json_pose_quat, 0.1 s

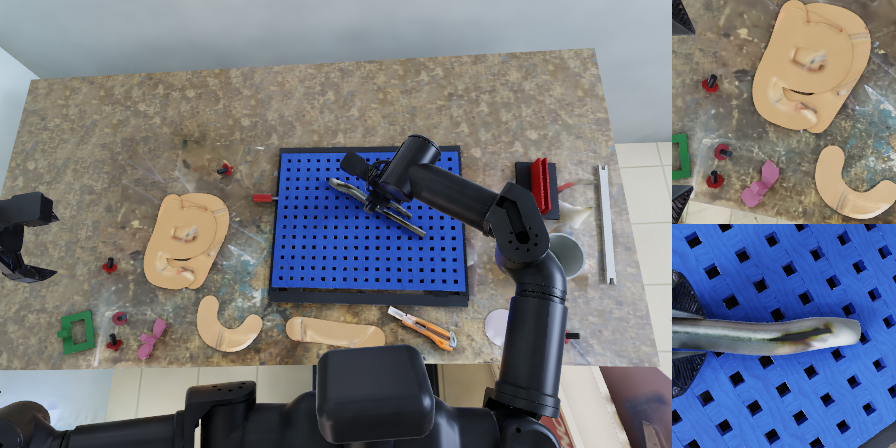R 528 -10 43, 13 21 -97, 84 -54 0, 26. L 323 623 391, 0 0 -100, -99 -17 0, 103. Camera 145 -14 1127, 28 9 -95, 1 -100 -9
{"right": {"position": [0.528, -0.010, 0.043], "rotation": [0.059, -0.870, -0.478, -0.108], "gripper": 0.026}, "left": {"position": [0.323, 0.623, 0.391], "rotation": [0.001, 0.766, -0.643, -0.001], "gripper": 0.103}}

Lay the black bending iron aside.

{"right": {"position": [0.530, -0.009, 0.084], "rotation": [0.060, -0.871, -0.475, -0.115], "gripper": 0.000}}
